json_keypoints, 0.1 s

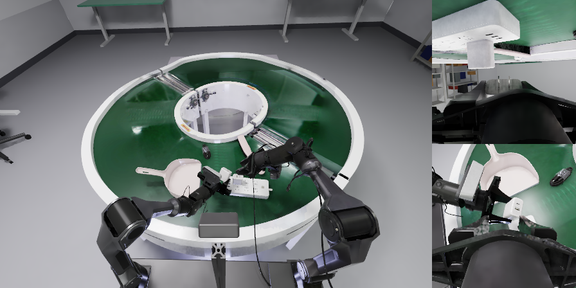R 323 -93 214, 17 75 -63, 90 -39 -21, 47. L 344 -21 110, 79 -56 -25, 58 81 5, 47. Camera -126 -11 837, 68 2 -73, -1 -100 -3
{"right": {"points": [301.8, -183.6, 289.5, 292.7, -80.1, 220.8, 352.9, -106.1, 206.4]}, "left": {"points": [249.0, 45.7, 140.1, 363.9, 6.4, 111.9, 324.6, -48.3, 108.6]}}

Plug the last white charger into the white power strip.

{"right": {"points": [302.3, -171.2, 288.7, 297.5, -60.4, 231.8, 356.1, -88.5, 212.4]}, "left": {"points": [233.2, 56.7, 152.0, 341.2, 3.7, 158.8, 329.5, -15.7, 152.5]}}
